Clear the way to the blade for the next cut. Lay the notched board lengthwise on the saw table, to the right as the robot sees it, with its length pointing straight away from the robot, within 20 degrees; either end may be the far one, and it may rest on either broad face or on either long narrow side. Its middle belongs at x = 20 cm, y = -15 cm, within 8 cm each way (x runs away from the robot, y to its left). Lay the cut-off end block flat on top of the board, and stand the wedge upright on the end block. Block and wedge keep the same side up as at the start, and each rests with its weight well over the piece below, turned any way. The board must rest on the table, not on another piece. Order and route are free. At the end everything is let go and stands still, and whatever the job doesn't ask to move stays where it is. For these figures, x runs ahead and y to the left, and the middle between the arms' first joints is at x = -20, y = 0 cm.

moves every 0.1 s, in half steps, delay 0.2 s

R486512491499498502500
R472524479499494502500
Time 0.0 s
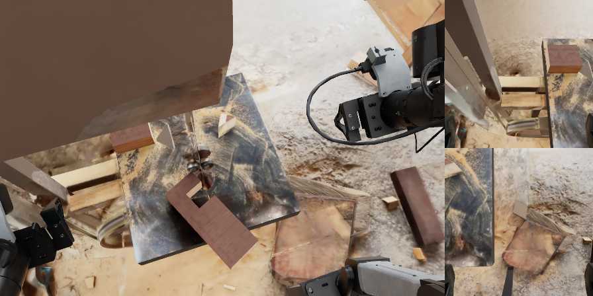C564 R565625328488586550596497528098 L419623279473552581595500532098

R443542459500488504500
R425550444503486508500
R411562430501486509500
R406572426499486508500
R403578429496488509500
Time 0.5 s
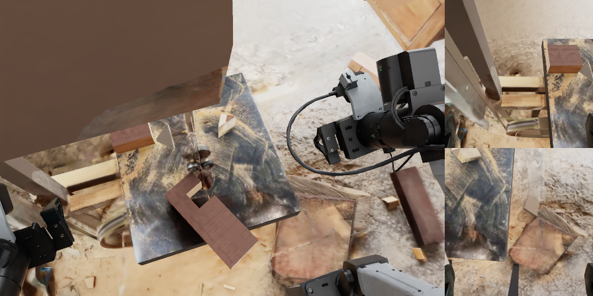C564 R554635321481587546592500539098 L419623279473552581595500532098

R405582430496490509500
R403580435496492509500
R402580437495492509500
R396580446493494508500
R394582452491492507500
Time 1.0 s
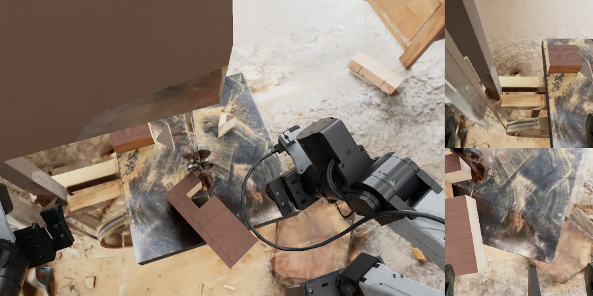C564 R530653305468587538583506556098 L419623279473552581595500532098

R388586468488492504500
R385586482485490501500
R394584497485490499500
R406580499485488501500
R434558499490490505500
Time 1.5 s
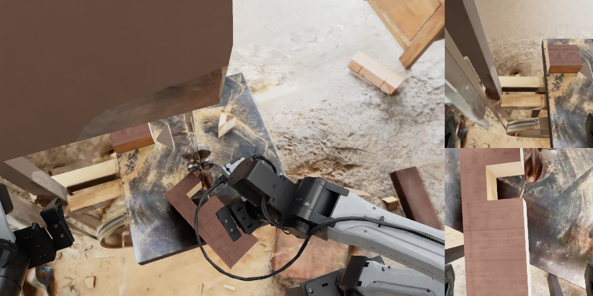C564 R505672298461588528576513564098 L419623279473552581595500532098

R457540495493492506500
R475516493498494506500
R489510489
R491504490
R490502492
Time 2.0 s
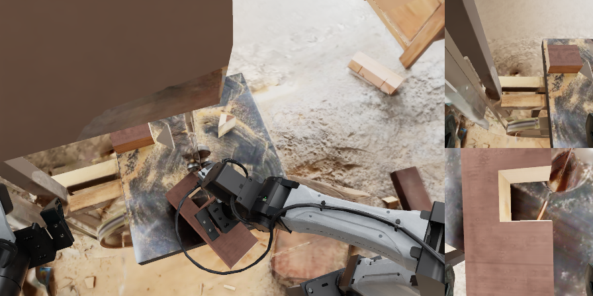C564 R496683299460589523574516566098 L419623279473552581595500532098

R490502492
R492502493
R494502493
R497502497
hold
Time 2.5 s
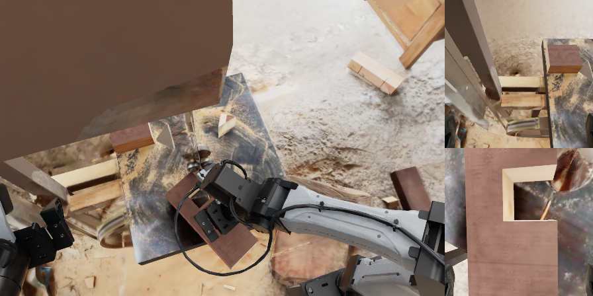C564 R495684299460589522573516567098 L419623279473552581595500532098

hold
hold
R498518499
R497536497500498500500
R501548496
R504548495
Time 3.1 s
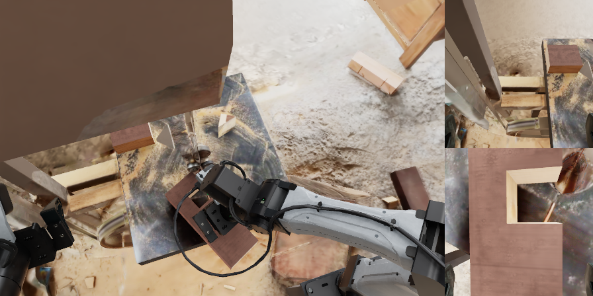C564 R494685299458588522572517567098 L419623279473552581595500532098

R495530490
R489514485
R481502482
R478498483
R481502493506504496500
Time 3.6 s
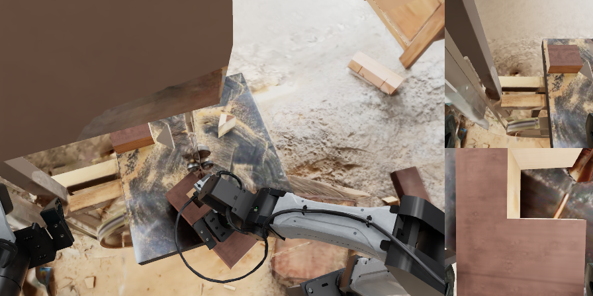C564 R493693296459589520570517569098 L419623279473552581595500532098

R482508496509504493500
R487512501512502490500
R488510508517502489500
R490504515519502490500
R492498522518504492500
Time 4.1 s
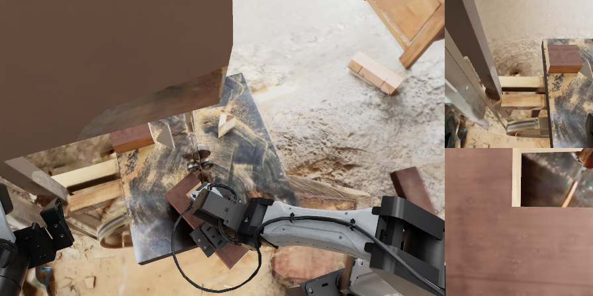C564 R493697293467591525571507570098 L419623279473552581595500532098

R489488524516504497500
R486480525515504501500
R483478522512504502500
R483478522509504504500
R481478521509504504500
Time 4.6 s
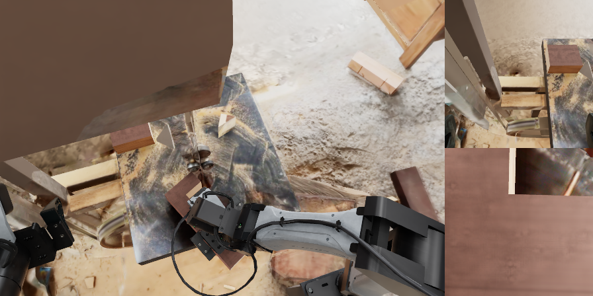C564 R494700293472592528571500570098 L419623279473552581595500532098

R481476521509504504500
R487482517507504503500
R496490509
R501498503
hold
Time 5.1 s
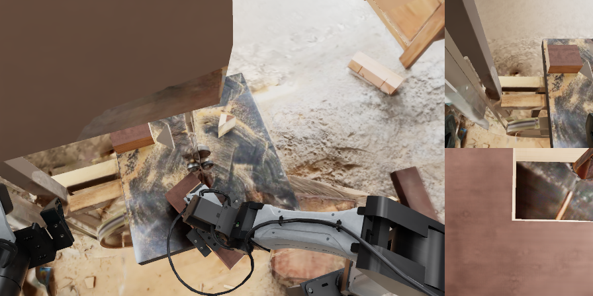C564 R492698295471590532572498570098 L419623279473552581595500532098

hold
hold
hold
hold
R498500499500498500477
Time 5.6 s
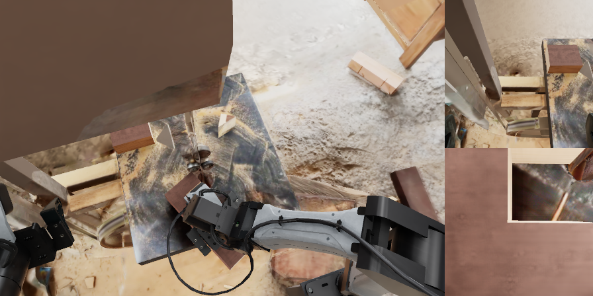C564 R492698296471590533573498569098 L419623279473552581595500532098

R498500499500498500477
R500500500500498500486
R500500500500498500486
R500500500500498500486
R505486481500500504490
R512472464501500509490
R519466443501496509490
R523458434501496509490
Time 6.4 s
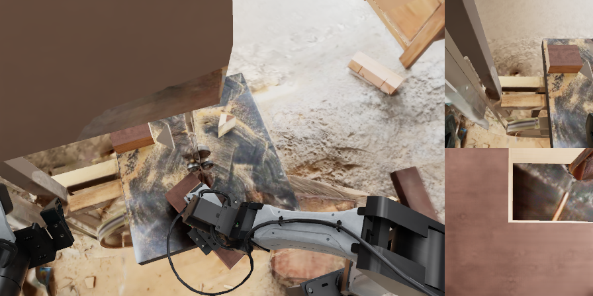C564 R492698295472590533572498569090 L419623279473552581595500532098

R519454445502498511490
R516450459503500516490
R520448475504504519490
R528448483504508517490
R548450503505516515490
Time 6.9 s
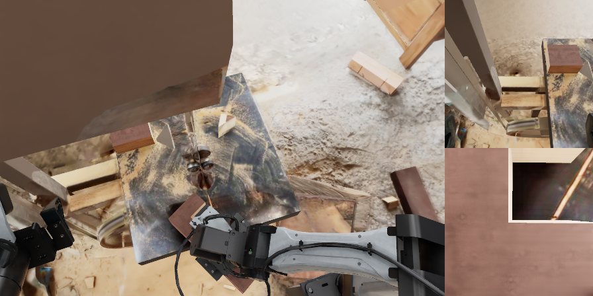C564 R497694281471591529568499574090 L419623279473552581595500532098

R565450520505526515490
R589452559508540514490
R603452590510552514490
R603456624512560513490
R598458637515558510490
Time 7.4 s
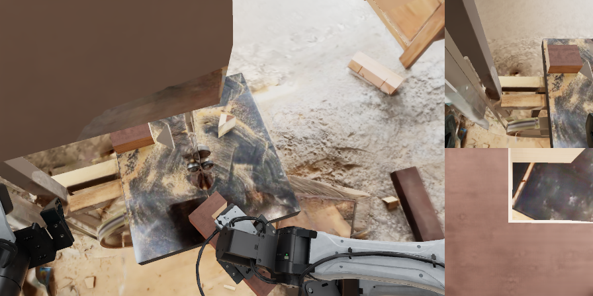C564 R511688282472591531575501566090 L419623279473552581595500532098

R583474649512552502490
R571488651508542497490
R536486659507532498490
R502468672511524504490
R477466669514516509490
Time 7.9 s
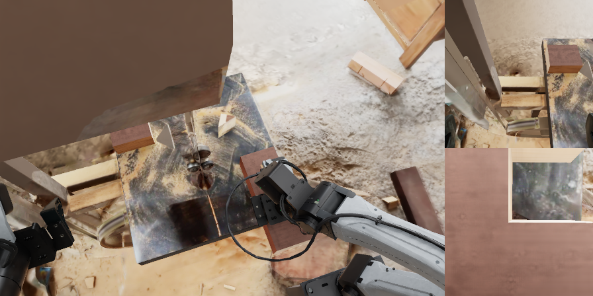C564 R533687309491591540596497528090 L419623279473552581595500532098

R472476658512514509490
R477498617509508505490
R480512587507504505490
R487508553508502507490
R490500539510500508490
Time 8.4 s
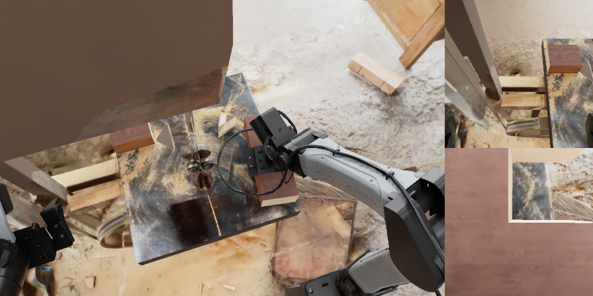C564 R532691335498592540599496515090 L419623279473552581595500532098

R492492533512500509490
R496496528512500507490
R501504520509502505490
R505510515507502505490
R508508507
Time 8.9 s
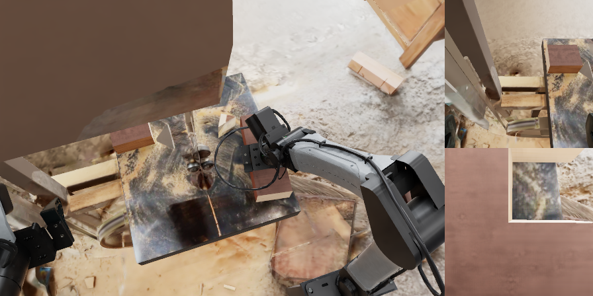C564 R530696340497591541599497515090 L419623279473552581595500532098

R511502506
R512500502
R512500502
R512500502
R512500502
R512500502
R511500500
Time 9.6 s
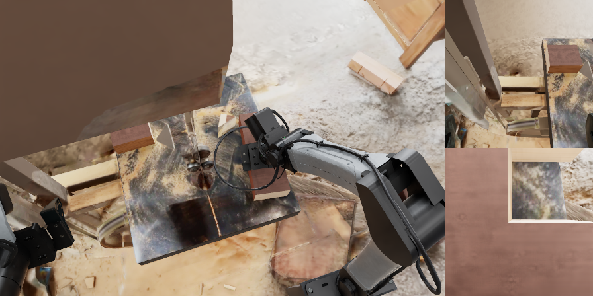C564 R529697341496590542599498515090 L419623279473552581595500532098

R509500499
R510502497
R510502497
R507502498
R505502498
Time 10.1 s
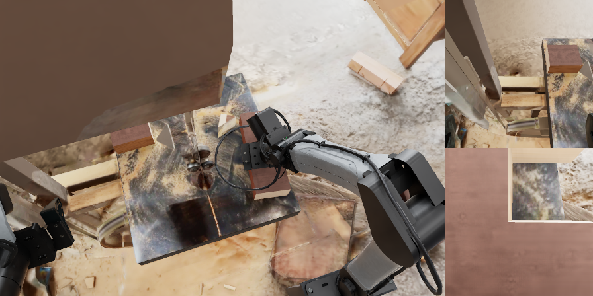C564 R529697341494590543599499515090 L419623279473552581595500532098

R505502498
R505502498
R499500497499500497514 L500518511500498500460
R492502499499500497509 L500536522498496499460
R485454511506500502507 L502576541494490498460
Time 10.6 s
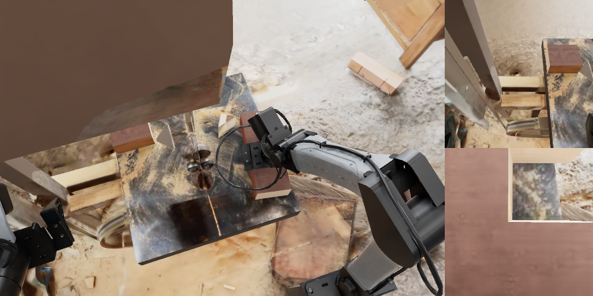C564 R530697341494590543599499515091 L419623279473552581595500532088

R476406523514500509500 L498600555493484497460
R472372530517500511500 L491626569489478496460
R472358530517500511500 L484638575485472494472
R489374517512500507500 L482640583482470496487
R503390510509502505500 L478636586482470496500
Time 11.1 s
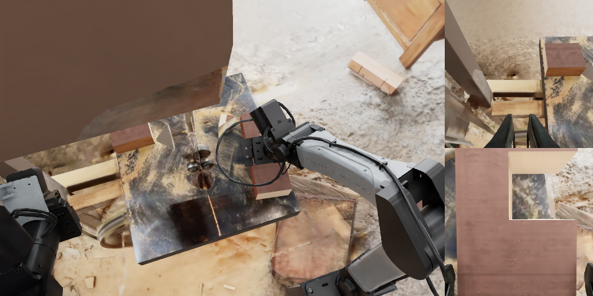C564 R530687341495589545599499514098 L421639292472553580594500533006

R546396498507506505500 L474624593481472495500
R580396492509510505500 L472618596479474494500
R608402485507512503500 L468594612481480493500
R612412480507510505500 L463562631489484496500
R616426475503508503500 L462546642489488494500
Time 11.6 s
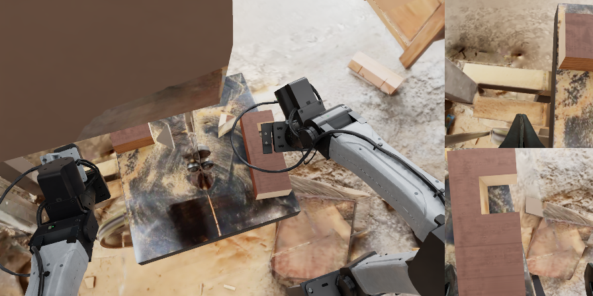C564 R544668339499589546600498506098 L419670312466567566590503544000

R614432475503504503500 L463548642486492491500
R614436477501502503500 L471540628483500489500
R612438480500500504500 L477530617482506487500
R600442491500498504500 L489502586485514484500
R589446497500494504500 L499484564487520484500
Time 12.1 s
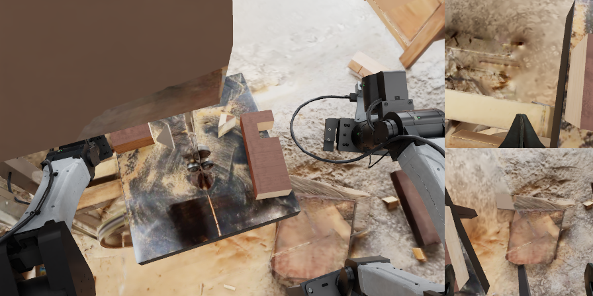C564 R576656331509590544599496488098 L411684339468580551588505547000

R558454505502490505500 L506472534489524485500
R536464512502488505500 L509472522490526486500
R507478515502486505500 L511494511492522488500
R493482519504486506500 L512514509495518492500
R485486518504488506500 L508520507496512494500
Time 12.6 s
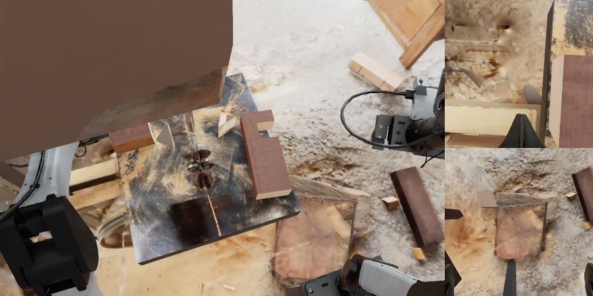C564 R596649327512590541598496481098 L412681347483589543593501537000

R485486518504490506500 L504516506497508497500
R485486518504492506500 L499510508
R485486518504492506500 L496504509
R486490514502494505500 L496504509
R490494509500496504500 L496504509
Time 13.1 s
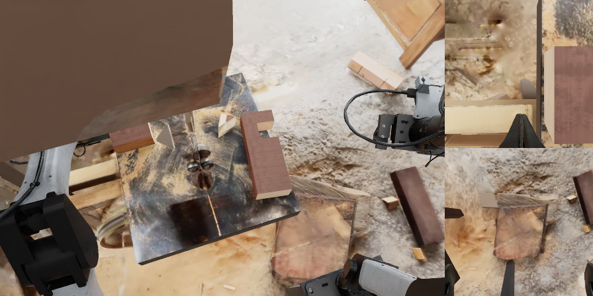C564 R596648328510590542599496484098 L414683347487590541595499532000

R493498506 L497504507
R497498503 L497504503
hold
hold
hold
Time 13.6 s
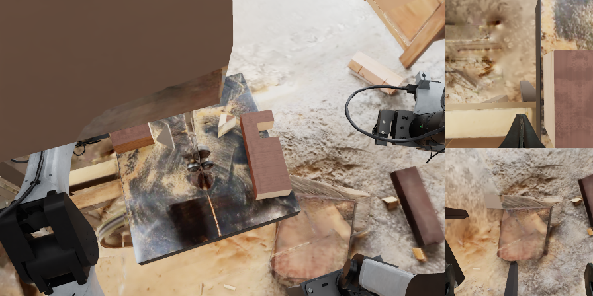C564 R595647329507590543599499485098 L413683348488590541595498531000

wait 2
L499514502
L499530502
L503552499
L507574488
L526576478491500496500
L540566474491500496500
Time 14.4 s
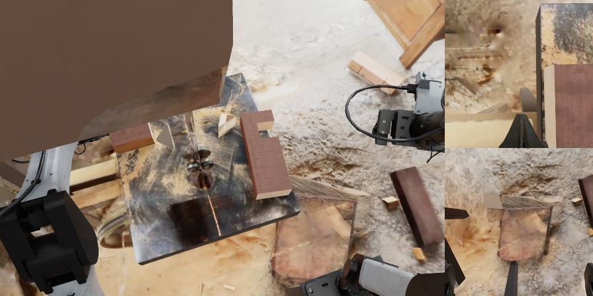C564 R595647329507590543599499485098 L412685350487588546595498530000

L554542476493500497500
L568524479494498498500
L575506481
L572492484
L565480486
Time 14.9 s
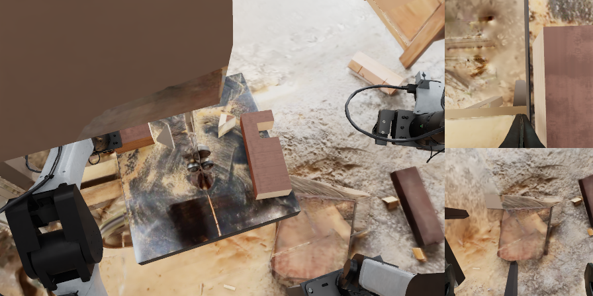C564 R595647329507590543599499486098 L419697347490591541596498529000

L562470489506496502500
L543466493506496502500
L524464492506496502500
L498462495506496502500
L481460495506496502500
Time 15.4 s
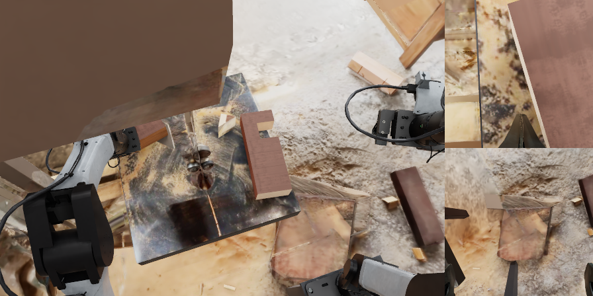C564 R595647329507590543599499486098 L430699346490591539596498529000

L474444496506498502500
L472426500507498503500
L476414508511500504500
L484412513511500504500
L494424511511500504500
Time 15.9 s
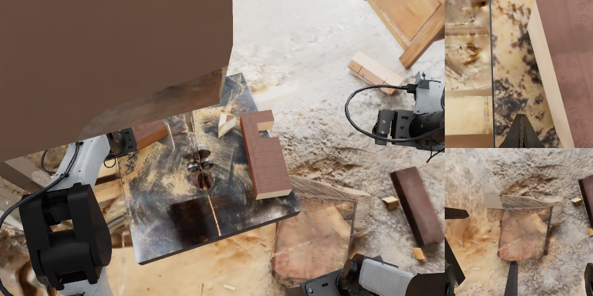C564 R595647329507590543599499486098 L427698345490592537595498531000

L496436509514500503500
L499448504512500502500
L499450504510500502500
L497450503510500502500
L497450503509500504500
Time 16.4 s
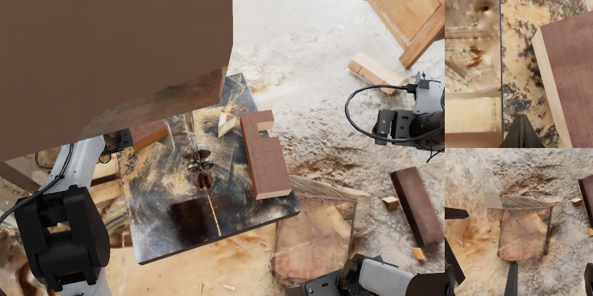C564 R595647329507590543599499486098 L426694346489592537595499531000

L497456503509500504500
L500472500
L499494497
L500510496
L501514496
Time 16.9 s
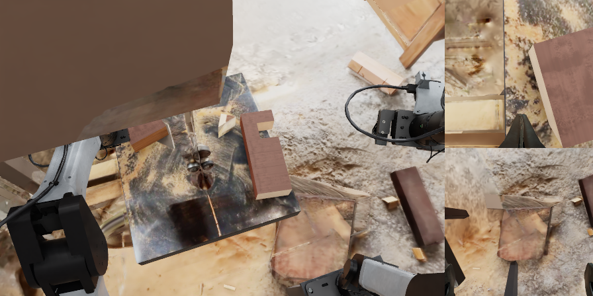C564 R595647329507590543599499486098 L425686347488590543595498530000

L501512496
L502512494
L501512496
L501512496
L501510496
L501510498
L501508498
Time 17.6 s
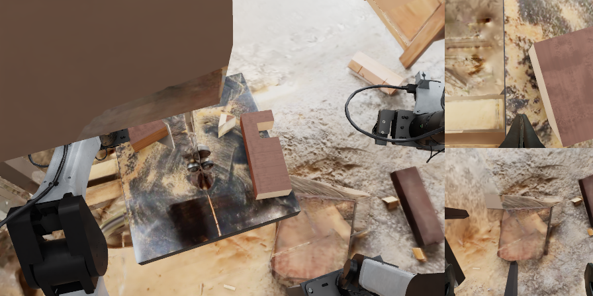C564 R595647329507590543599499486098 L425686347488590543595498530000

L500504500
L500504500
L500504500
L500504500
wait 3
L500494500502506501540
L501482503503510503540
L505484510507520505540
L504484519512528509540
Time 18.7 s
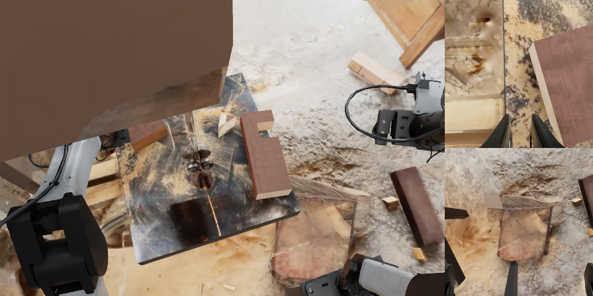C564 R595647329507590543599499486098 L425687346488590543596498529028

L508486524517538511540
L513486522521548512530
L523474517524556511515
L533462510526560510506
L554458505527572508500
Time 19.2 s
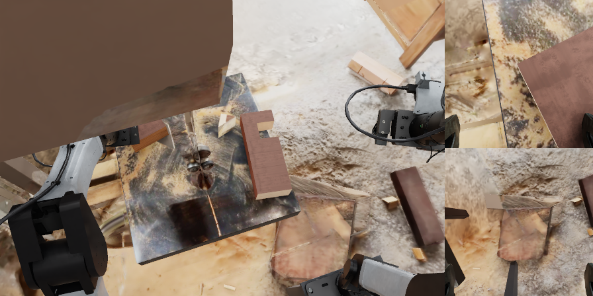C564 R595647329507590543599499486098 L426688352492584553599503511095

L570456503529582507500
L577456506530590505500
L579454511529594502500
L568446517525596501500
L557442524522596500500
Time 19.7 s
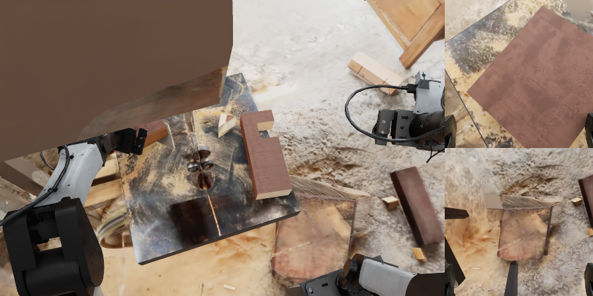C564 R595647329507590543599499486098 L436686353515576564594509467097

L542448537524588498500
L533468532522578498500
L526496523518558498500
L521510519516544497500
L515506512512528496500
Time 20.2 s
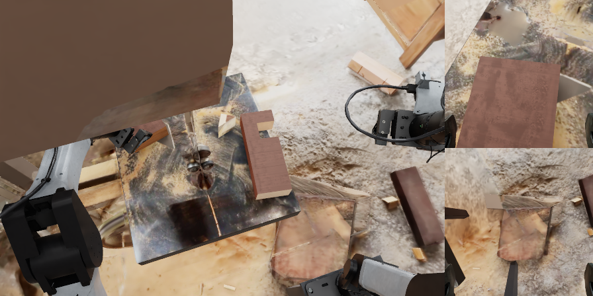C564 R595647329507590543599499486098 L444681356546572552566511426097

L509498510508516495500
L505488508508508495500
L503484510507506494500
L503486508504504495500
L503486510504504495500
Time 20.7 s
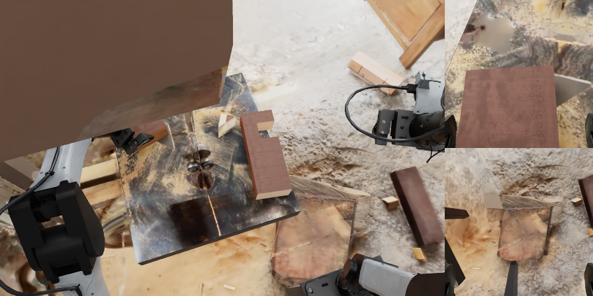C564 R595647329507590543599499486098 L446683357552570548556514418097

L504492506502502494500
hold
hold
hold
hold
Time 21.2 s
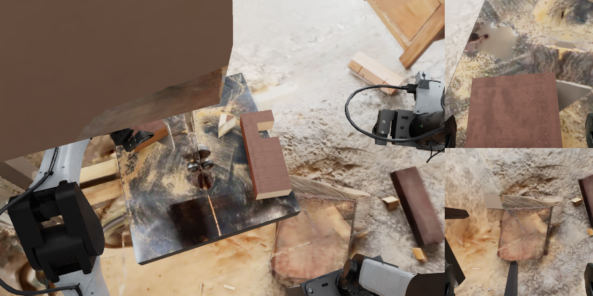C564 R595647329507590543599499486098 L446682358555568549554515417097

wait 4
L501518498
L505538498500502500500
L504556495
L508574486494502500500
L501564492492502499500
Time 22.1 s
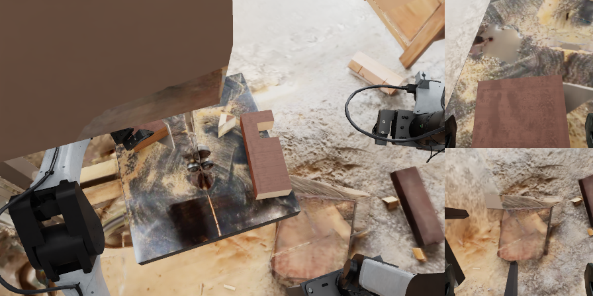C564 R595647329507590543599499486098 L446682359555567551554518418097

L496542500492500499500
L488520515
L479504528
L483514522494500498500
L489522511491502495500
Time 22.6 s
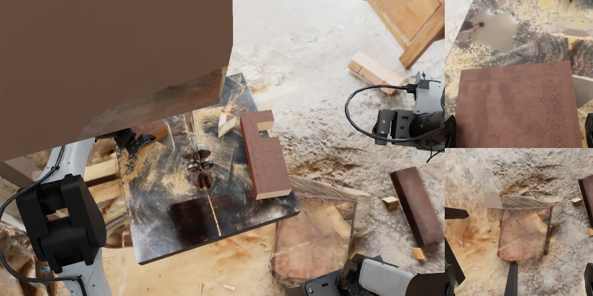C564 R595647329507590543599499486098 L445690361556568548554514417097

L497528501486502491500
L500532496485502490500
L503524493485500490500
L507512494486502491500
L507502498494502493500
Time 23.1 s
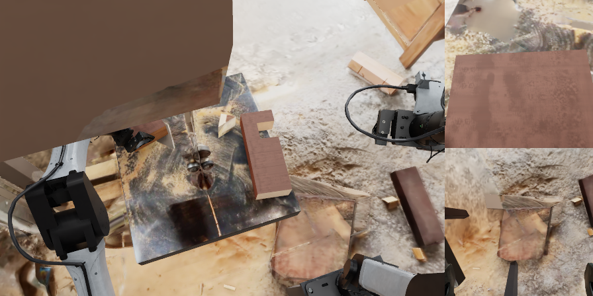C564 R595647329507590543599499486098 L443695362560569540555501416098

L505498504
hold
hold
hold
L502502501501500498477
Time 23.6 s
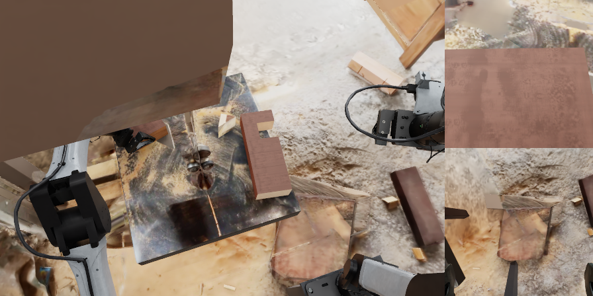C564 R595647329507590543599499486098 L444696361562569537555496416098

L502502501500500500477
L503502499500500500485
L503502499500500500485
L503502499500500500485
L503468497502500501490
L502432494506500502490
L502422484506498502490
L503412475508498501490
L505404446508492501490
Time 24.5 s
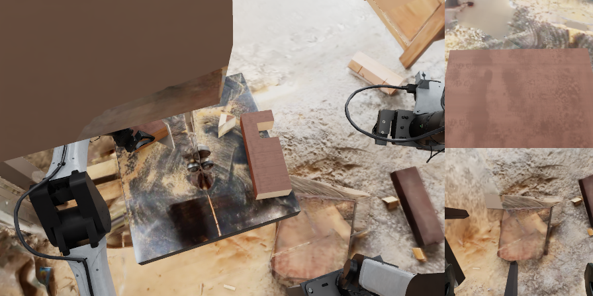C564 R595647329507590543599499486098 L444696361562569537555495416091

L503396430512488502490
L506384400512482502490
L508380383516476502490
L515386371515472501490
L523398365513470500490
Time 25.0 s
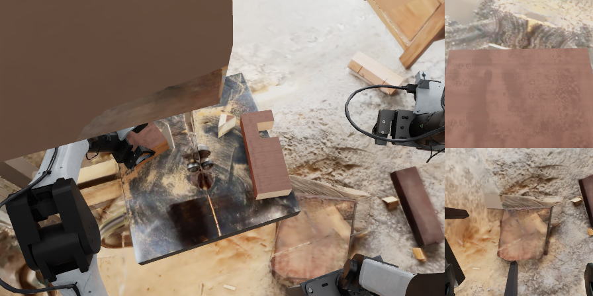C564 R595647329507590543599499486098 L446691345560570539559494420091

L535410368511470500490
L544420371509468499490
L560424381509464499490
L575428387507462498490
L596434397506460496490
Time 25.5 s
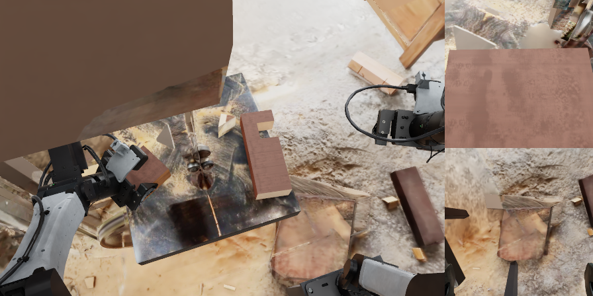C564 R595647329507590543599499486098 L452678316550569553573499432091

L602440410505454493490
L610448430504448491490
L608454447502440490490
L607470478498432493490
L601482504495424496490
